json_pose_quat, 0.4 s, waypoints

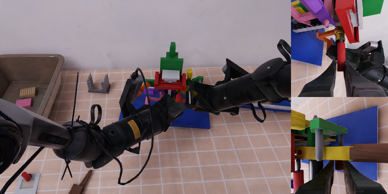R 429 -104 65, 41 49 -77, -8 -82 -57, 13. L 389 -50 101, 60 -77 -23, -3 -31 95, 12. Camera 14 18 543, 68 2 -73, -1 -100 -3
{"right": {"position": [0.429, -0.104, 0.065], "rotation": [0.283, -0.935, 0.099, -0.189], "gripper": 0.013}, "left": {"position": [0.389, -0.050, 0.101], "rotation": [0.563, 0.764, 0.172, 0.264], "gripper": 0.012}}

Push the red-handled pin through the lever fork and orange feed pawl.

{"right": {"position": [0.429, -0.104, 0.068], "gripper": 0.000}, "left": {"gripper": 0.000}}
